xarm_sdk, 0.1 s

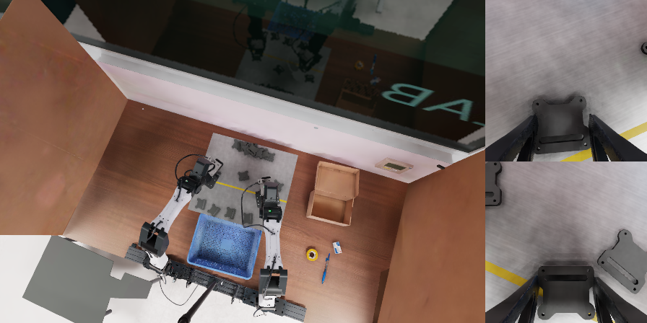R 468 -104 146, 46 19 -87, 46 -89 5, 49. L 478 155 146, 47 -21 -86, -32 -95 5, 45. Camera 228 -86 1475, 25 10 -96, 31 -95 -1
right.set_servo_cartesian([468.2, -103.9, 146.2, 176.6, -29.4, 29.2])
right.set_gripper_position(445)
left.set_servo_cartesian([478.0, 154.9, 145.8, 176.5, -30.7, -17.1])
left.set_gripper_position(408)

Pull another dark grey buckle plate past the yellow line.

right.set_servo_cartesian([435.4, -74.1, 169.1, 178.0, -30.5, 55.6])
right.set_gripper_position(46)
left.set_servo_cartesian([451.7, 168.1, 169.2, 177.8, -34.8, -38.0])
left.set_gripper_position(0)
